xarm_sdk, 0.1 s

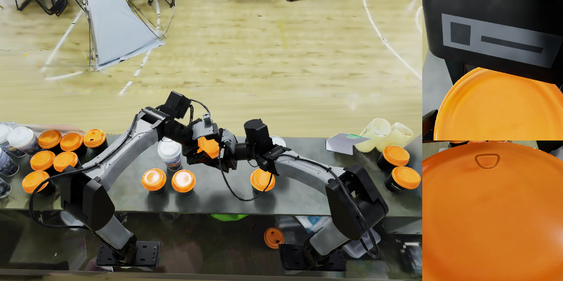R 292 32 181, 13 92 -36, 99 -14 -1, 74. L 295 40 217, 7 -67 -74, -99 -11 0, 97. Camera -134 10 890, 56 3 -83, 2 -100 -2
right.set_servo_cartesian([291.8, 31.7, 181.3, -179.0, -68.7, 81.1])
right.set_gripper_position(638)
left.set_servo_cartesian([295.4, 40.4, 217.5, 179.9, -42.3, -83.8])
left.set_gripper_position(838)

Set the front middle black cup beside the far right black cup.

right.set_servo_cartesian([292.8, 30.8, 172.4, -177.0, -67.8, 78.9])
right.set_gripper_position(633)
left.set_servo_cartesian([295.2, 45.8, 222.9, 180.1, -42.4, -83.9])
left.set_gripper_position(850)
